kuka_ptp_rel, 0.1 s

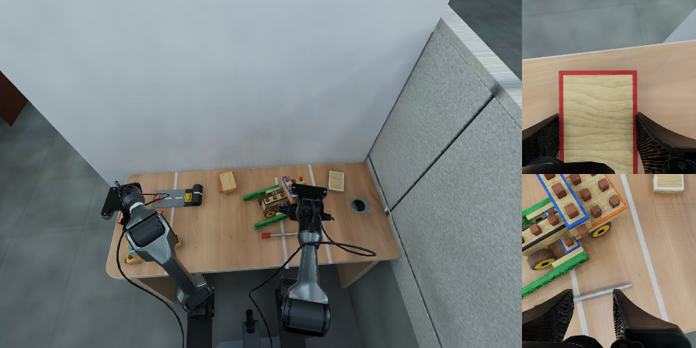R joints -12 62 -49 -1 60 3, 232 -200 168, 39 -7 -92, -22 -98 -2, 37. L joints 33 108 -73 20 46 -63, 302 437 55, 7 34 -94, 100 -8 5, 63. Camera -173 -37 1026, 56 -3 -83, -4 -100 0

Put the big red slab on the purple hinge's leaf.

R: GRIP(37.6)
L: PTP_REL {A1 0.05, A2 -0.14, A3 0.17, A4 -0.23, A5 -0.25, A6 0.11}
L: GRIP(22.8)
